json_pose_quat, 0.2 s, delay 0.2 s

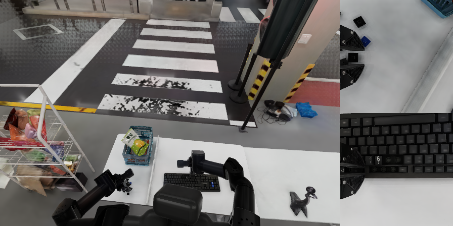R 480 -129 43, 4 0 -100, 100 5 4, 9. L 355 345 24, 19 -29 -94, -83 -55 0, 24. Camera -101 31 1332, 69 3 -72, 6 -100 2
{"right": {"position": [0.480, -0.129, 0.043], "rotation": [0.014, 0.690, 0.724, 0.014], "gripper": 0.009}, "left": {"position": [0.355, 0.345, 0.024], "rotation": [0.084, 0.867, -0.466, 0.153], "gripper": 0.024}}

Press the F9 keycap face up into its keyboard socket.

{"right": {"position": [0.479, -0.127, 0.038], "rotation": [0.013, 0.689, 0.724, 0.014], "gripper": 0.000}, "left": {"position": [0.356, 0.343, 0.020], "rotation": [0.085, 0.866, -0.468, 0.154]}}
